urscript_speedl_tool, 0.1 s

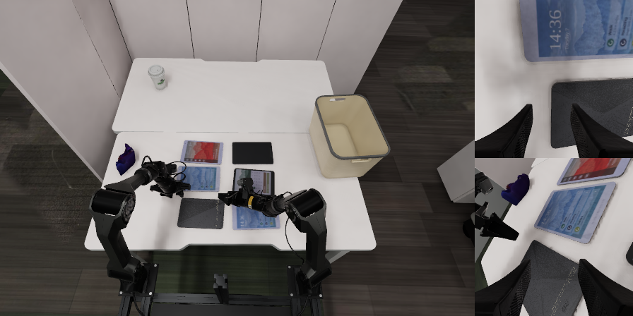R -28 1008 465, -78 47 41, 62 68 40, 50. L -235 1031 474, 18 98 1, 98 -18 -3, 42. Camera 1096, 2 84 54, 100 -2 0

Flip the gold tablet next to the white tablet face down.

speedl(in_tool([0.065, 0.060, 0.053, 0.07, -0.04, -0.46]), a=5) # right
rq_move(175) # right
speedl(in_tool([0.093, 0.000, 0.002, 0.04, -0.04, 0.09]), a=5) # left
rq_move(102) # left
